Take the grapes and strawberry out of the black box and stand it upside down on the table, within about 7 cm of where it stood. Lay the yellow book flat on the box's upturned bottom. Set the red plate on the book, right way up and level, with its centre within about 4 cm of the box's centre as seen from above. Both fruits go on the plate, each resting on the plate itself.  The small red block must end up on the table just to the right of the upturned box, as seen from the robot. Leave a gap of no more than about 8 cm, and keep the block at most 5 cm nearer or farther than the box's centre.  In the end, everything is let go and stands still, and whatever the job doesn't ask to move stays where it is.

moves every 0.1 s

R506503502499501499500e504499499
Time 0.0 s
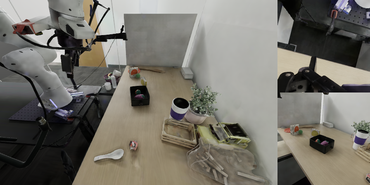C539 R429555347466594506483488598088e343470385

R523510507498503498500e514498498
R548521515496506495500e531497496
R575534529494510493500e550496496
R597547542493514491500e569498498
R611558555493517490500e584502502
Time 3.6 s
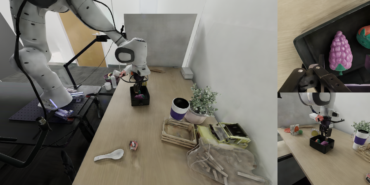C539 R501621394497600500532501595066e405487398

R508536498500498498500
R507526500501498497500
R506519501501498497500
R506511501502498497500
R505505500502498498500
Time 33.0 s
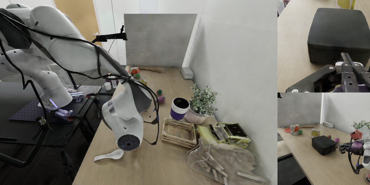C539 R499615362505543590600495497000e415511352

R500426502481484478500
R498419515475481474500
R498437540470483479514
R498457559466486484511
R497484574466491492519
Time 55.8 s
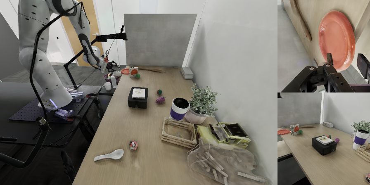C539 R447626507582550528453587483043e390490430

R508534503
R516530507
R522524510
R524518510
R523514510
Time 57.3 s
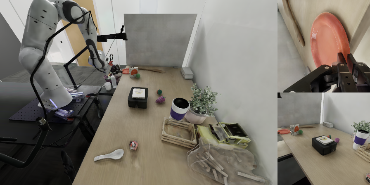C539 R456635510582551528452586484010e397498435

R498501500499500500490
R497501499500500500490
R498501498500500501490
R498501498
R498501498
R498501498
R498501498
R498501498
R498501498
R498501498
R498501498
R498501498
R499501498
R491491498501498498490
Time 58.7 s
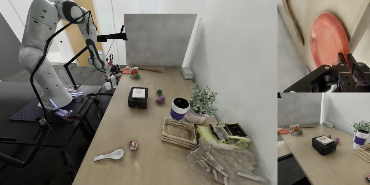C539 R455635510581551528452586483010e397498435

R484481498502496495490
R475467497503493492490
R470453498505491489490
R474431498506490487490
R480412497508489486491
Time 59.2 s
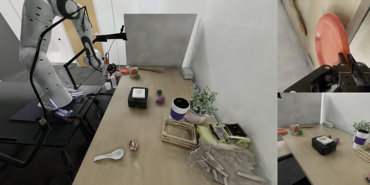C539 R446628509581548534456588480008e390492432

R488396494508489485491
R492388490508489485491
R500400470507496486491
R507414451507503487491
R516438430505511488491
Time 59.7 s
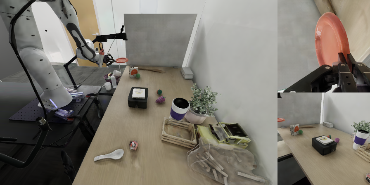C539 R444600502584537541467593483008e374476416

R522456418504517490491
R528467413504521490491
R531470413504522489491
R534473415503522489491
R536475416503521490491
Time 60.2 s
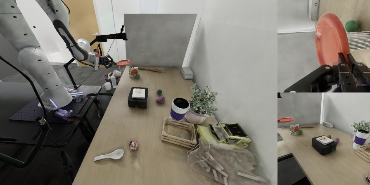C539 R453596470593533517468594492008e365472406

R539477418502521490491
R542479419502521490491
R543481421501520491491
R544483422501520491491
R545485422500520492491
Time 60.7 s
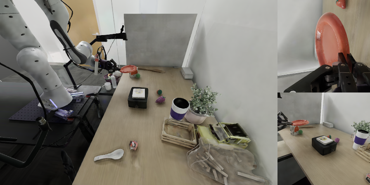C539 R466595439595530491470595501008e367471402

R545486423500519492491
R546489424499519492491
R548491425499519492491
R549493430499518492491
R550494433498517492491
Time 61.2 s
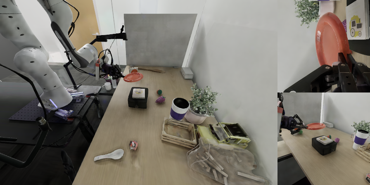C539 R478595409590528466473596508008e373472399

R544502450498512493492
R537510465498508493492
R528514483498504493492
R522515494498501493492
R518507501498499494492
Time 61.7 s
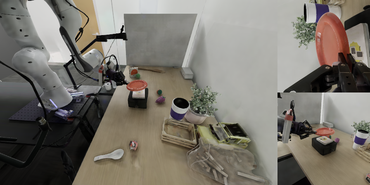C539 R484603396585527456475596511008e383476401

R517498503498498494492
R517490504498498493492
R517486504498498493492
R516485504498498493492
R515486503498498493492
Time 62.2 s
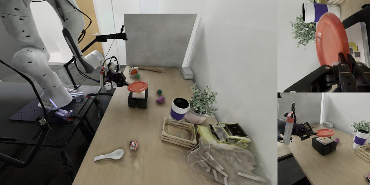C539 R486603396586526456476597510008e387477402

R512489503498498494492
R508494502499498496492
R504498502
hold
hold
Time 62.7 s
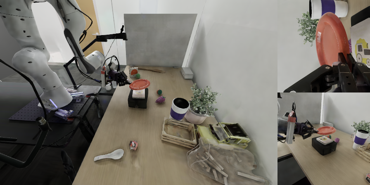C539 R489601397588521457481598509008e388478403

hold
hold
hold
hold
hold
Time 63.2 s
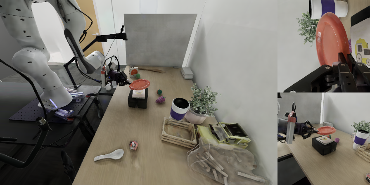C539 R489601397588521457480598509008e388478403

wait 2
R499507499501500504492
R499515499503500507492
R499524499505500511492
R500529499506500513492
R501527498505500511492
R502525498503500509492
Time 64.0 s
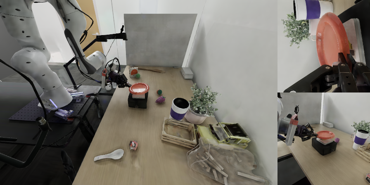C539 R488608397585533459471594515008e389478402

R502521498501500506492
R502520499500500505492
R502515500500500503492
R502510500
R502507500
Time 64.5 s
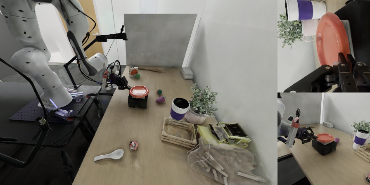C539 R488613396584536459467593515008e392480402

R502504500
R502503500501500502518
R501503500501500502518
R501503500501500501517
R500502500500500501509
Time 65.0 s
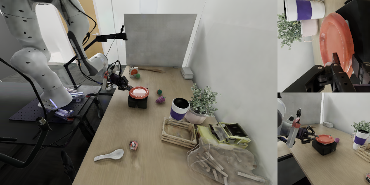C539 R488614396583537459467593516026e392480402

R500502501
R500502502
R500501502
hold
hold
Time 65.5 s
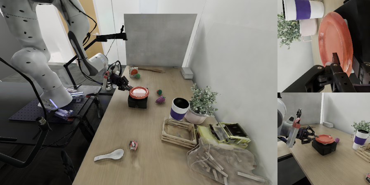C539 R488614397583537459466593516026e393480403

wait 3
R490499504
R481499509
R470497513
R463493515501501501500
R469467510506501511500
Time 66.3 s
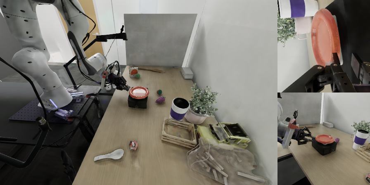C539 R482617401582541460463591517026e390479403

R478441504511501521500
R498426494517505528500
R507426489516504521500
R514437487515505518500
R514455490514505516500
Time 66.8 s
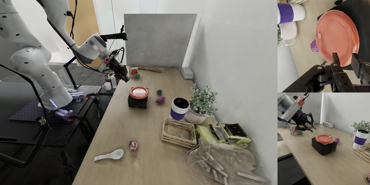C539 R483597400563570466441572537026e370471391

R526476490516510516500
R530488490514510512500
R540495486514513512500
R539503487513513511500
R548506485514515513500
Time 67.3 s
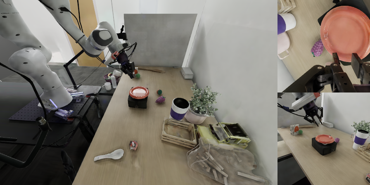C539 R494590397546585474439552560026e372471390

R544508488512513511500
R553509484514516513500
R542510487511513512500
R555516486513514516510
R566522486515515519510
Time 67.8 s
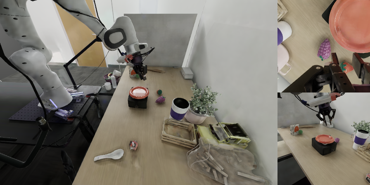C539 R510590392532593482446534577029e386476393

R575532487515512522521
R582542489514508522514
R576548493511504521523
R570547496510501518514
R560533501508500513515
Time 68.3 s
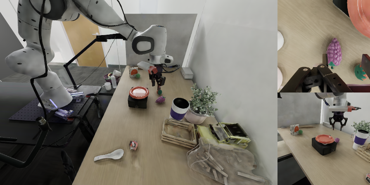C539 R533605385505600493452508587060e416497392

R552518503508499508509
R534505504506499505500
R517502504505499504500
R506501504504499504500
R500501505504500504500
